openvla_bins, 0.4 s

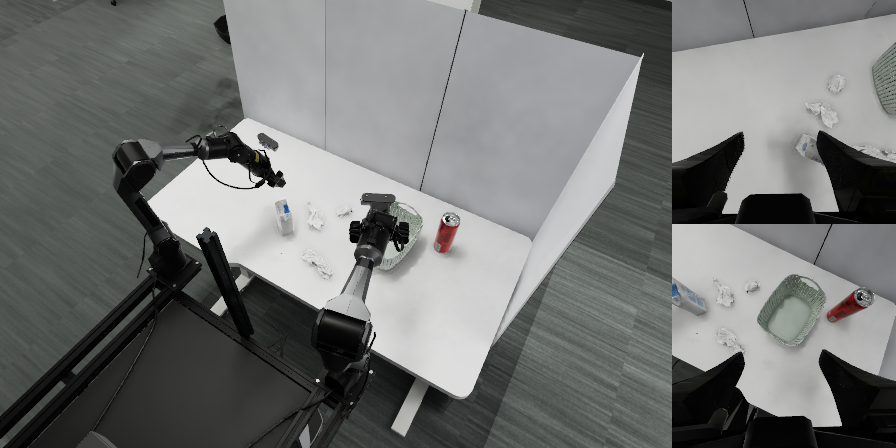R 112 25 1116, 9 10 99, 100 2 -9, 95. L -201 -152 1348, 34 26 90, 72 55 -43, 89. Camera 1149, 0 -61 -79

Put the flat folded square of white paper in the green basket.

122 104 154 118 116 118 242 96 119 118 131 121 113 229
